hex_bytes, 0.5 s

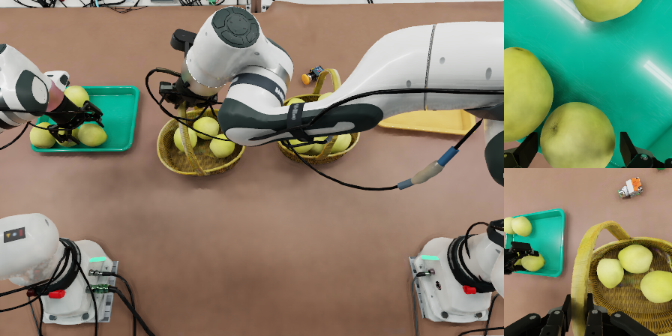R -181 660 415, -44 88 19, 90 44 6, 20. L -530 894 452, 16 98 -9, 79 -7 61, 89. Camera 938, -1 94 35, 100 1 0

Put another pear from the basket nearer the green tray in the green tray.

800800800800800800FFD7E08116A67C282773C000
